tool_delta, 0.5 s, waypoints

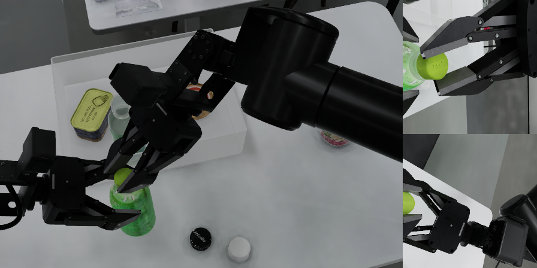R -107 615 307, -62 64 -46, -60 0 80, 29. L -105 680 307, 89 43 13, 15 -1 -99, 60. Camera 867, 0 85 52, 100 0 0

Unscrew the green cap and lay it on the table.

R507502492501499500486 L502498500500500501486
